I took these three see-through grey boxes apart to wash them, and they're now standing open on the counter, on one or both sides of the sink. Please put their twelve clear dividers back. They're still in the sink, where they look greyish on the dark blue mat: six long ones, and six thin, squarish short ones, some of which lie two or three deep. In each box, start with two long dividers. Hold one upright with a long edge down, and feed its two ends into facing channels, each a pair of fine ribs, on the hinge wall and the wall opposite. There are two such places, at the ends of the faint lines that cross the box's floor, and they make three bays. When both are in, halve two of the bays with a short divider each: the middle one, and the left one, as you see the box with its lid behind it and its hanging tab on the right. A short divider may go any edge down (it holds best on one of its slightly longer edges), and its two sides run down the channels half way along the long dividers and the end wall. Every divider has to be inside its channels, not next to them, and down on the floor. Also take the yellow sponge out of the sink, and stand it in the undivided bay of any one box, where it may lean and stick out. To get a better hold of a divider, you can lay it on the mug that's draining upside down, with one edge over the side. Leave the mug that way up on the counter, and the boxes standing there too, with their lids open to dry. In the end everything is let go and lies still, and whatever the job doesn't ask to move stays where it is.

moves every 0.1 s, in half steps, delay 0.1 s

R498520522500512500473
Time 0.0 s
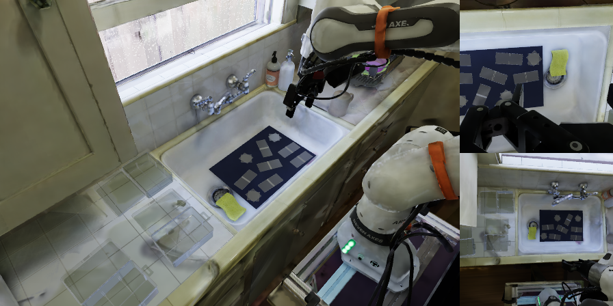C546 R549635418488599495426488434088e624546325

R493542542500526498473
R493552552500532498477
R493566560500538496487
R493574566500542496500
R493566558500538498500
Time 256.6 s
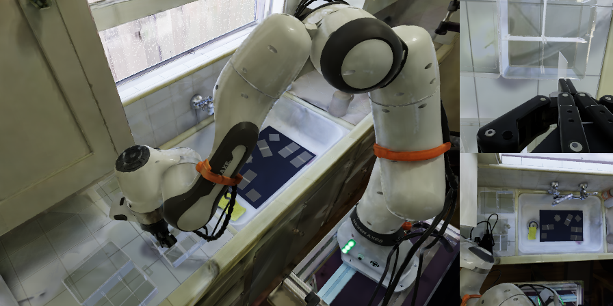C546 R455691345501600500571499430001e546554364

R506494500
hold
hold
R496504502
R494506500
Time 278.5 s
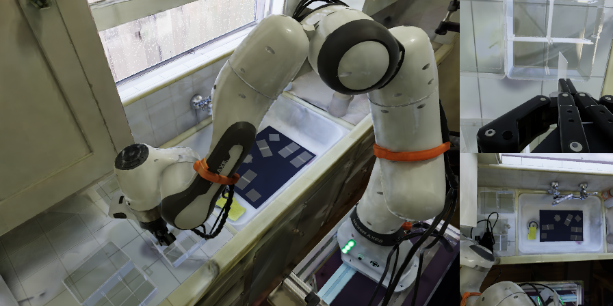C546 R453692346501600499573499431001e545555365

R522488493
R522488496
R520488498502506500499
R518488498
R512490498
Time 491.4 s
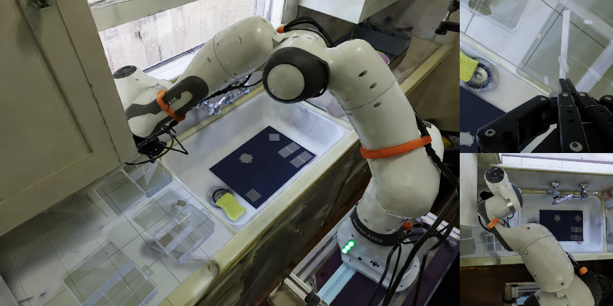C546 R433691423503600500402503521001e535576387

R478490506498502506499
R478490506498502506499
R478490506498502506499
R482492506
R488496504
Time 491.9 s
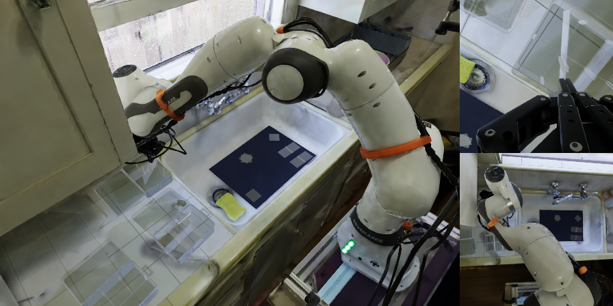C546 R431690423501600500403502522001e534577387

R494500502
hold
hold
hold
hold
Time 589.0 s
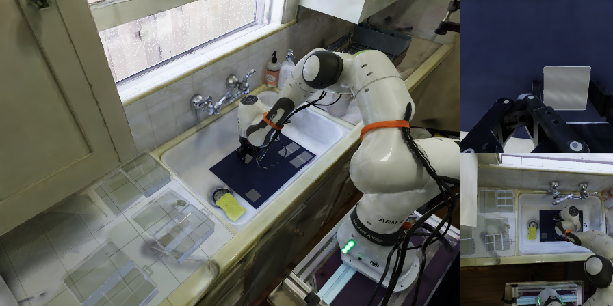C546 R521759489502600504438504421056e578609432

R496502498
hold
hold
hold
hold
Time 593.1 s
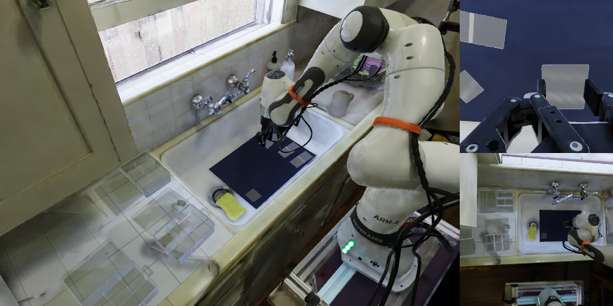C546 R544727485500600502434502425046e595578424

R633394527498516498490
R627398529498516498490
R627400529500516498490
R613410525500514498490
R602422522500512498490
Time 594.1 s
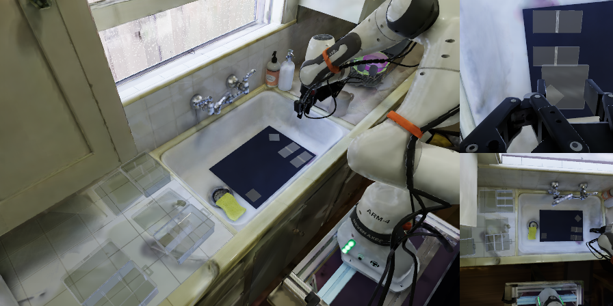C546 R582702501499600501421500438045e614564413

R566450519500508496490
R572450522500508496490
R572450522500508498490
R579444526500510498490
R566452521500508498490
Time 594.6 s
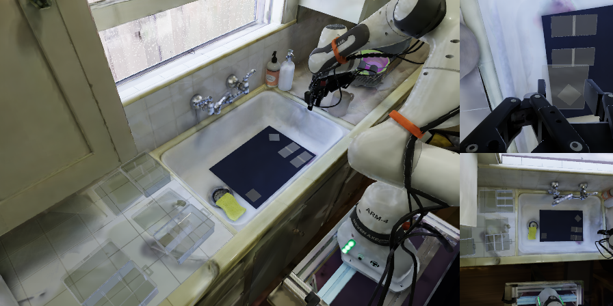C546 R594695507499600500418499443045e617563411

R570450522500508498490
R571450524500508498490
R579446528500510498490
R566456521500508498490
R566462521500508498490
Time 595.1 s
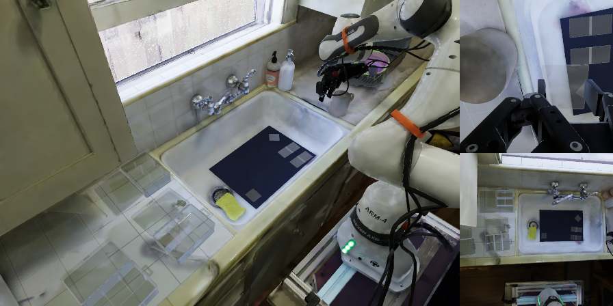C546 R607687513499600500415500447045e620563410

R560468519498508498490
R558474519498508498490
R554478521500506498490
R548484519
R540498513
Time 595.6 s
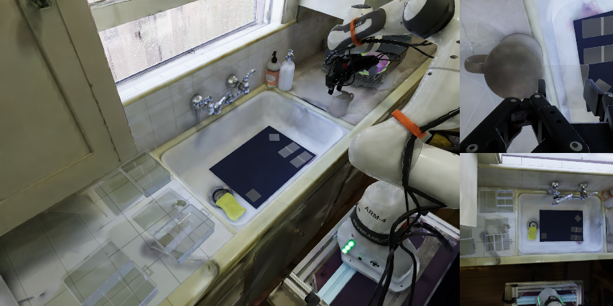C546 R615683517500600500413500450045e622564410

R532506509
R528512507500504500490
R526514507
R526514507
R526512507
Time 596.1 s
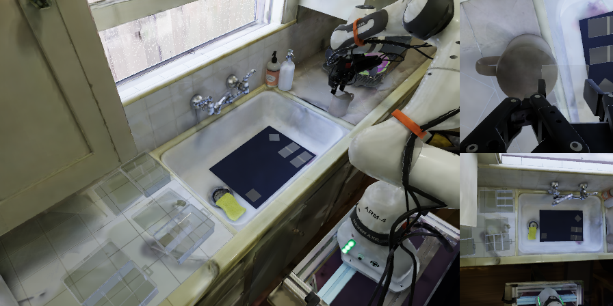C546 R618685518499600500413499452045e623566411

R524508507
R522504506
R520500504
R518496502
R516496502
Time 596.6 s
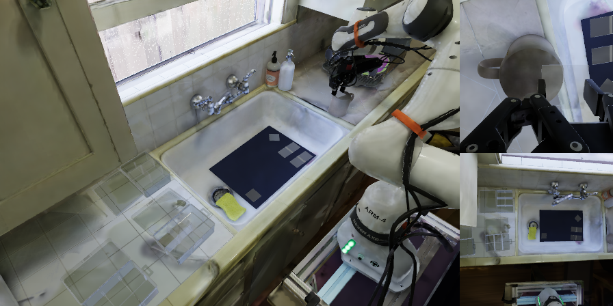C546 R619687519498600499412498452045e624567412

R516496502
R516496500
R516496500
R512496500
R508496500
R504496500
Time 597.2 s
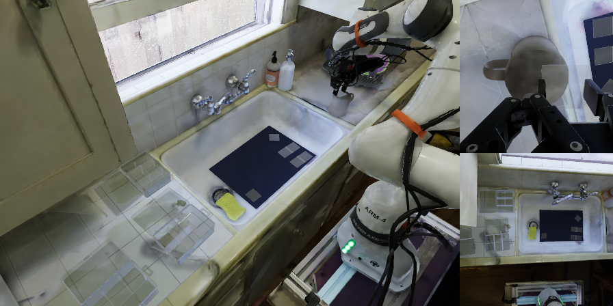C546 R621686519499600500412499452045e624568412

hold
hold
hold
hold
hold
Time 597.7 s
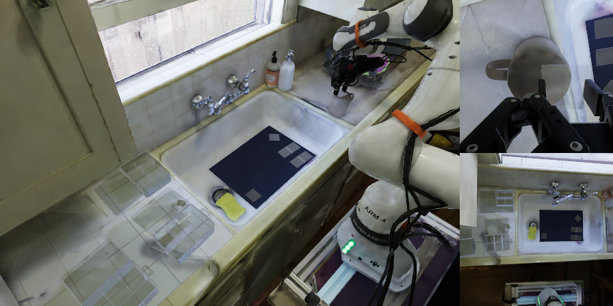C546 R621686519500600500412500452045e624568412

hold
hold
hold
R498502496
R498502496
R498502496
R498502496
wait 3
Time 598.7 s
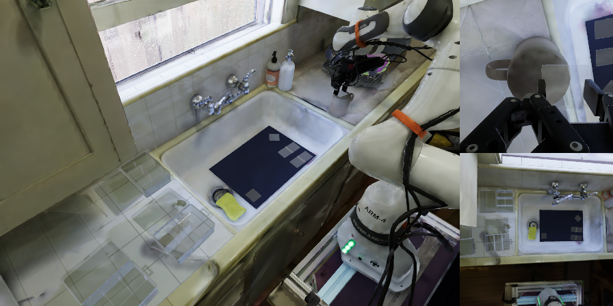C546 R621686519500600500412500452045e624567412

hold
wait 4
R502506500
R502512502
R504518502
R502518504
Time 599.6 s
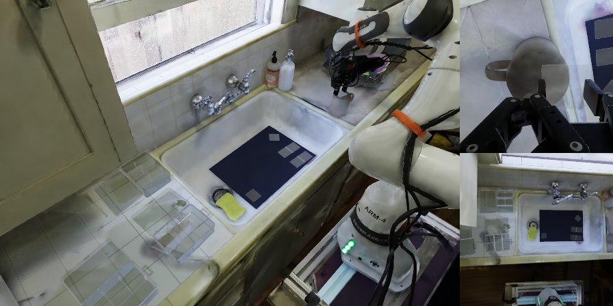C546 R621686518500600500412500452045e624567411

R500520504
R498524506
R498522508
R498520508
R498516510
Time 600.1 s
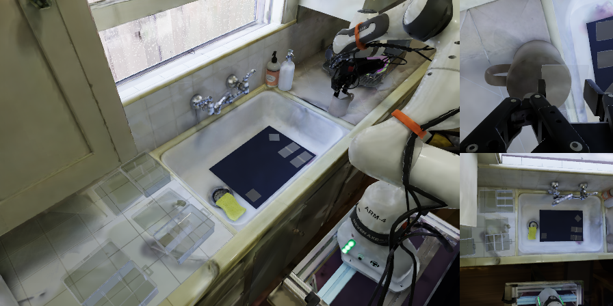C546 R622688518500600500412500452045e624567412

R498514510
R496512510
R496512510
R498512510
R498510510
R502504510
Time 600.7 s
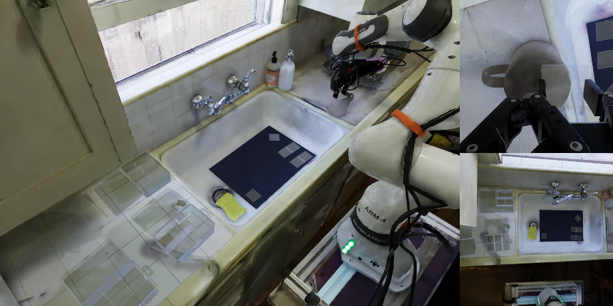C546 R621690518500600500412500452045e624568412

R502500510
R502498508
R502498504
R500498498
R500498496
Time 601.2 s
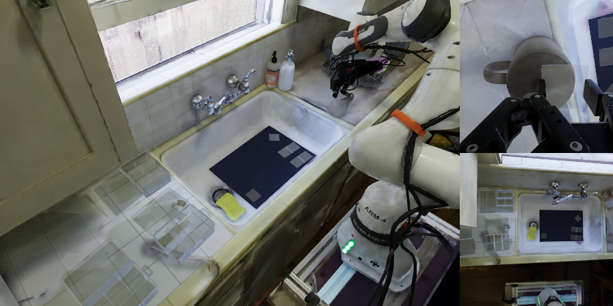C546 R621690520500600501412500452045e625569413

R500498494
R500498494
R500498494
R500498494
R500498496
R500498496
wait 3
R500498498500500500516
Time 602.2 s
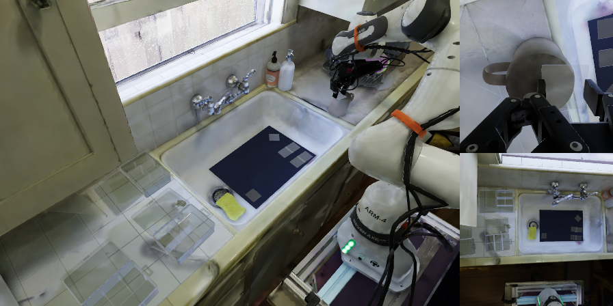C546 R621690519500600500412500452045e625569413

R500498500500500500516
R500498500500500500516
R500498500500500500509
hold
hold
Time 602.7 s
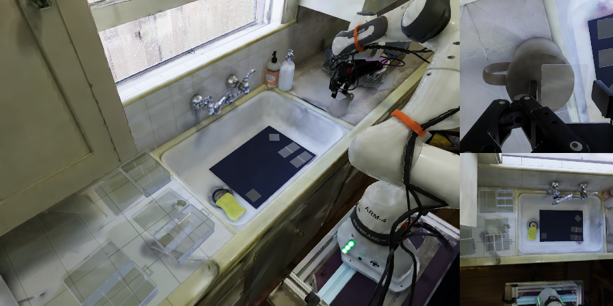C546 R621690519500600500412500452061e624569413

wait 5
R498482498
R496466498
R486448492
R476438485500500500500
R464448479504500492500
R459462471510500482500
R455484465517502470500
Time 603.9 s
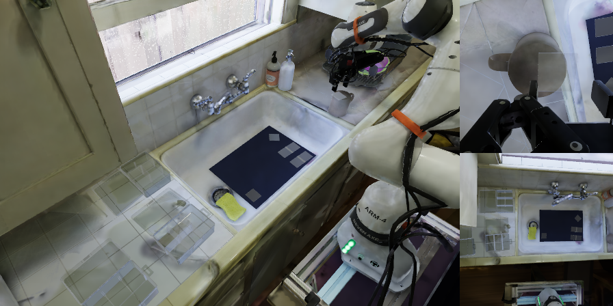C546 R618680519504600501413504451061e620564410

R453500463523502461500
R455508463527502455500
R457510461529502453500
R461508463531500455500
R463506465531500455500
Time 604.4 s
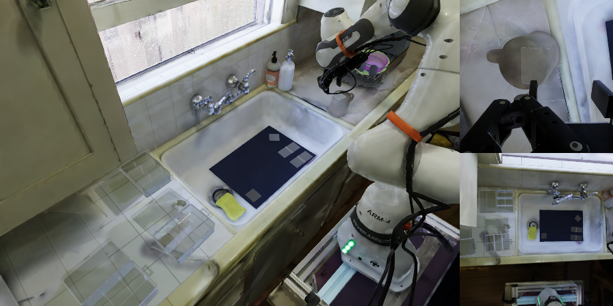C546 R610681515533593515419536454061e608558407

R467510469531500457480
R471514471531500459480
R479520474529500457484
R487522478527500457494
R492528484527500457500
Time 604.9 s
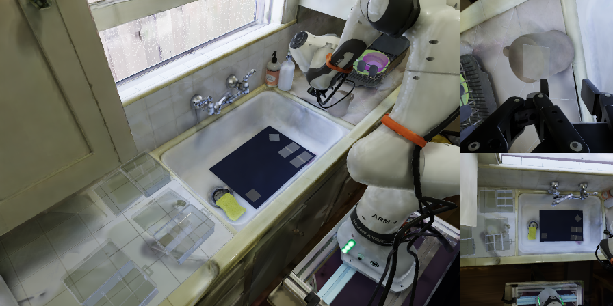C546 R606681512560574531435567464040e597556407

R494538490527498457500
R496548494525498459500
R498554496523498459500
R500554498519498464500
R500548504517498468500
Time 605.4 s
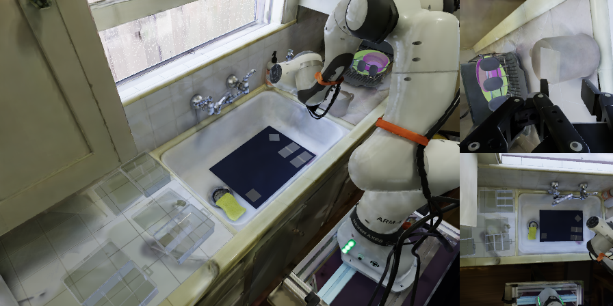C546 R607683511578547542459588478040e588561412

R502542508513498476500
R504536510510498482500
R506534510508498486500
R506532508506498488500
R508534508504500490500
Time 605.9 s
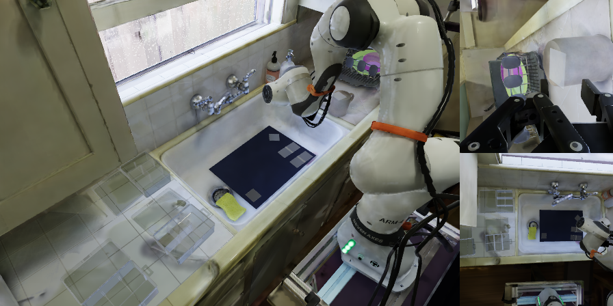C546 R608684512583532545472595485040e583567416

R510534508502500492500
R514536512
R518536512
R514536510
R512536506
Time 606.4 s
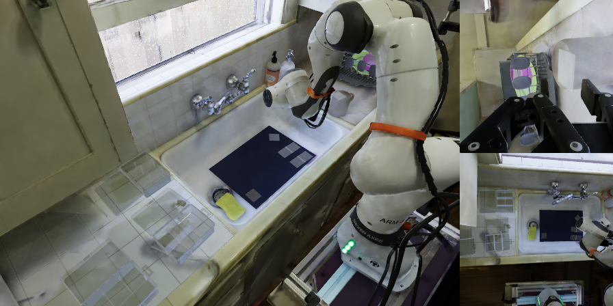C546 R612683515585525546477597489040e582570418

R510538506496498504500
R510540506496496504500
R512540506494496504500
R514540506494498506500
R510542504494498506500
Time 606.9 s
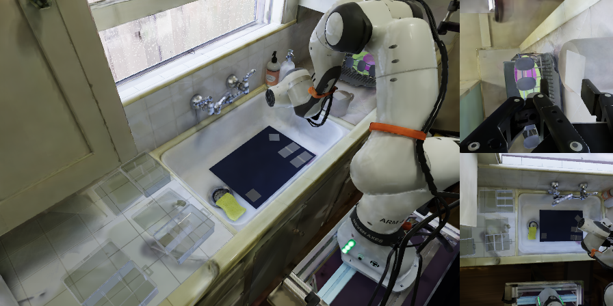C546 R614682516586524546479597490040e582570419

R506544504494498508500
R500546502494496508500
R498548500492496508500
R498548500492496508500
R498548498492496508500
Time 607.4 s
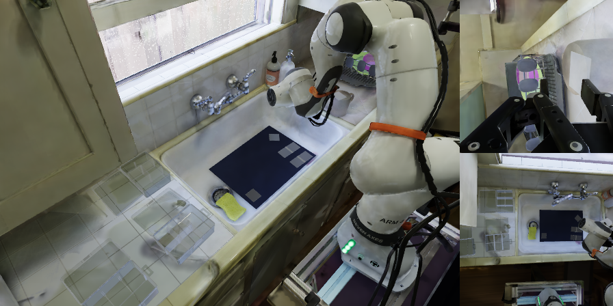C546 R615683517586524546478597490040e583571419

R498540500494498506500
R500528500496498504500
R498514502
R496502502
R496496500
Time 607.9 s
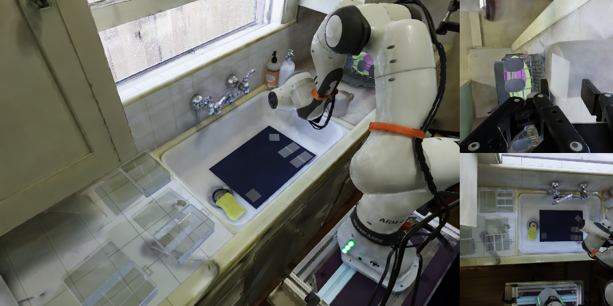C546 R616689517584527546476596486040e583573420

R496494500
R498494498
R500496496
R502496496
R502496496
R508494498
R512492502
R512490502
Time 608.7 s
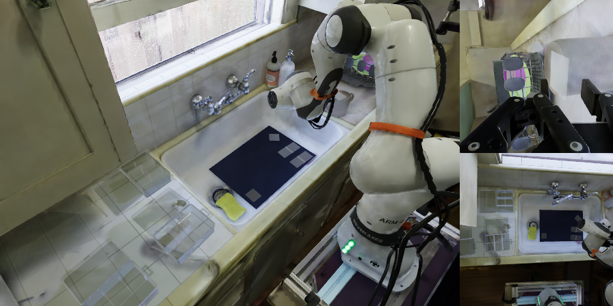C546 R616688517584528546476596487040e584573421

R512492506
R512492508
R514494510
R516494510
R512496508
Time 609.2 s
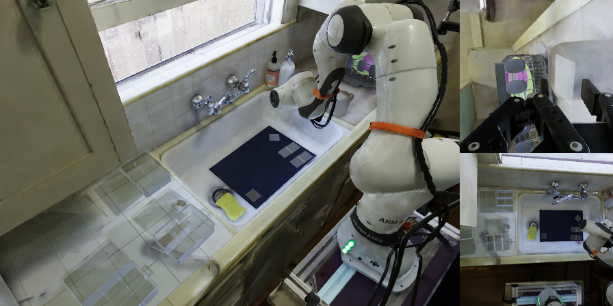C546 R618688518585527546476596487040e585573421

R508498506
R502498506
R500498504
R500496504
R500496502
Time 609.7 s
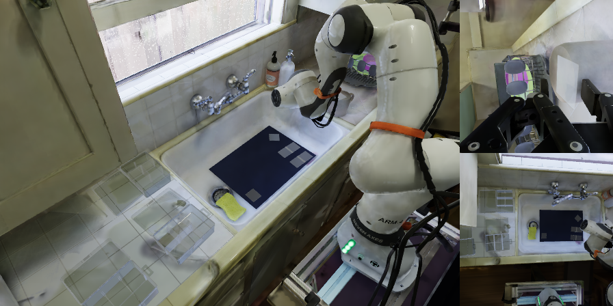C546 R619688518584528546475596487040e585573421

R498496502
R498496500
R496496500
hold
hold
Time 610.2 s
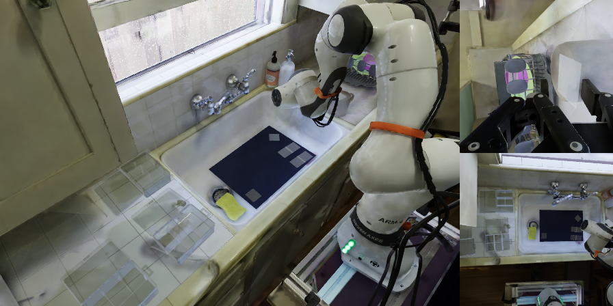C546 R619687519584527546476596487040e585573421

hold
hold
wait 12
R500502498500502500460
R500502498500502500460
R500500498500500500463
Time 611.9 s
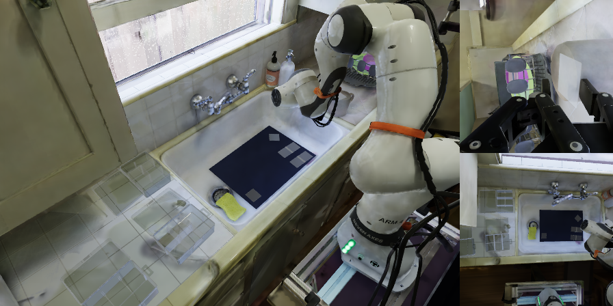C546 R619687519584527546476596487032e585573421

R500500500500500500473
R500500500500500500484
R500500500500500500494
hold
hold
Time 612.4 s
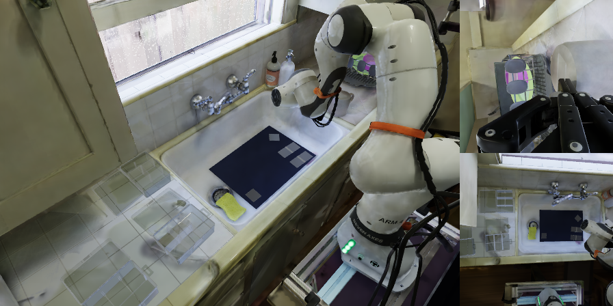C546 R619687519584528546476596487001e585572420

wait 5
R488478494
R476456487500500502499
R455444475496498506499
R437438463496498508499
R441448461496496508499
R435460455494496510499
R431470450492496512499
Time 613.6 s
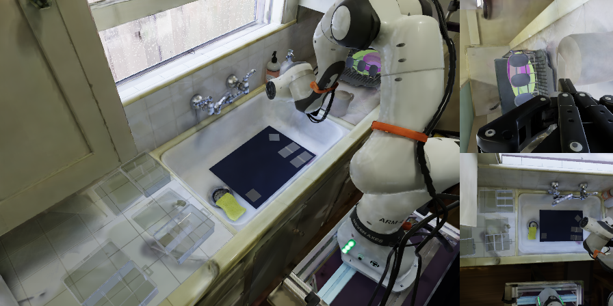C546 R609679515583532546472595485001e584565414

R425476446490496514499
R441480459494496512499
R439480461494496512499
R437480459492496514499
R427480454492496516499
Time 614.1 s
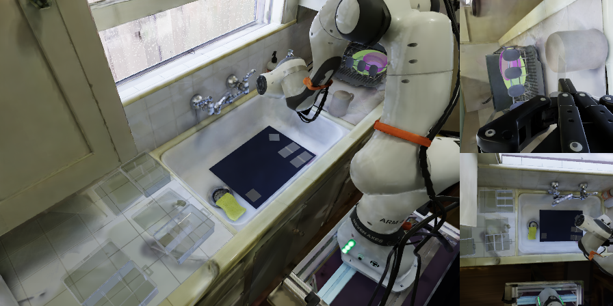C546 R596676507579540546465592480001e582559408

R441482463494496512499
R437480463494496512499
R433482458492496514499
R423484454490494516499
R439484465494496512499
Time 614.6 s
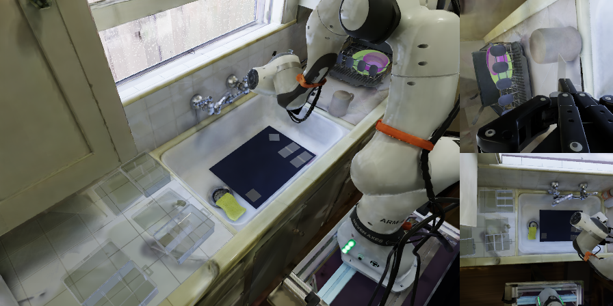C546 R583674499575549545458587474001e581554402

R437484463494496512499
R435488461494496514499
R425490456492496516499
R441490467494496512499
R437490465494496512499
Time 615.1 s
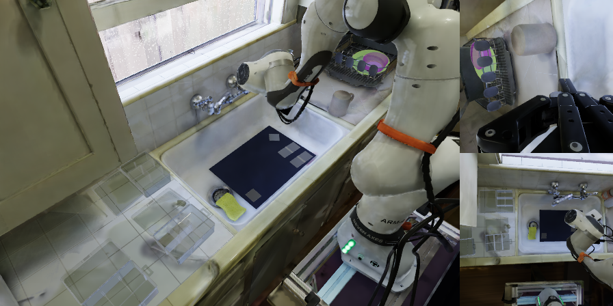C546 R571672493570556544453583470001e579551398

R433492462492496514499
R423494458490496516499
R439492467494496512499
R435494467494496512499
R433498464494496512499
